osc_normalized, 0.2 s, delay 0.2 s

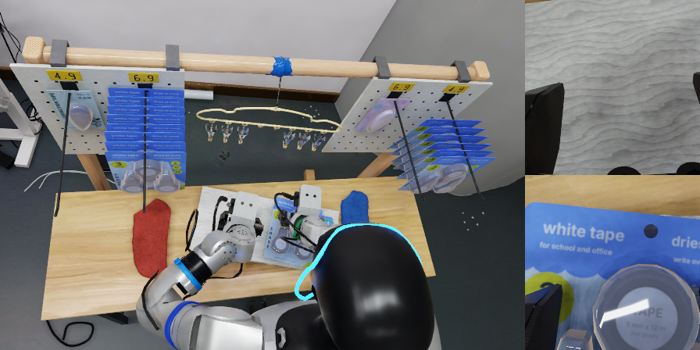R 288 -73 59, 53 -7 -84, -14 -99 0, 64. L 272 70 84, 62 -14 -77, -21 -98 1, 64. Camera -5 194 939, 41 -19 -89, -4 -98 19

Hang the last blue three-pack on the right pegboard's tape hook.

[0.000, 0.001, 0.004, 0.000, 0.000, 0.000, -0.47, 0.000, 0.000, 0.000, 0.000, 0.000, 0.000, -0.59]
